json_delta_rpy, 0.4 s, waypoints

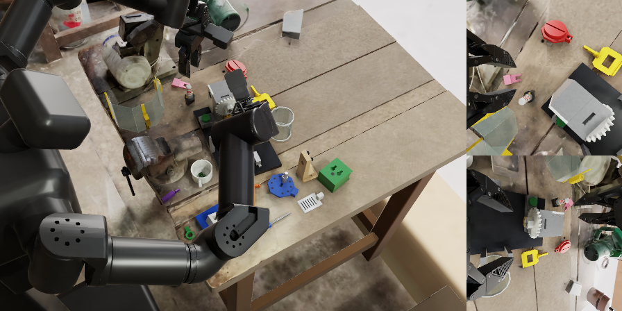R 556 92 96, 24 58 -78, 97 -16 18, 91. L 511 337 91, -5 5 -100, -84 -55 1, 46. Camera 103 -640 1211, 27 47 -84, 87 -49 0

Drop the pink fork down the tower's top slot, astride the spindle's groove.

{"right": {"position": {"x": 0.6, "y": -0.6, "z": 0.3}, "rotation": {"roll": 0.0, "pitch": -0.1, "yaw": 0.0}}, "left": {"position": {"x": -7.1, "y": 14.2, "z": -48.5}, "rotation": {"roll": 1.1, "pitch": 0.3, "yaw": 10.7}, "grip": 0.45}}
